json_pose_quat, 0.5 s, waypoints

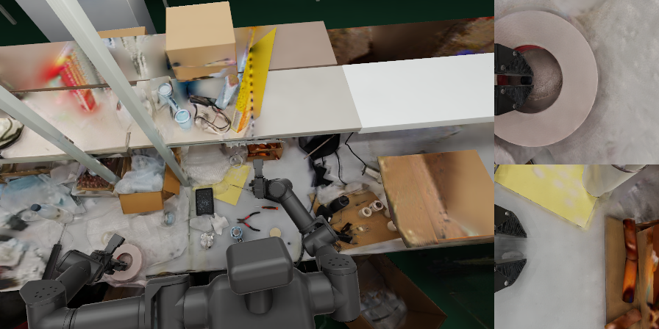R 518 -71 19, 42 0 -91, -4 -100 -1, 27. L 167 608 32, 3 -2 -100, -50 -86 0, 13. Camera 51 12 1289, 42 -2 -91, -9 -100 -2
{"right": {"position": [0.518, -0.071, 0.019], "rotation": [0.003, -0.976, 0.019, -0.217], "gripper": 0.027}, "left": {"position": [0.167, 0.608, 0.032], "rotation": [0.006, 0.965, -0.260, 0.019], "gripper": 0.013}}

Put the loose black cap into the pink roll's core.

{"right": {"position": [0.519, -0.075, 0.013], "rotation": [-0.003, -0.976, 0.017, -0.218]}, "left": {"position": [0.167, 0.609, 0.032], "rotation": [0.004, 0.966, -0.260, 0.018], "gripper": 0.006}}
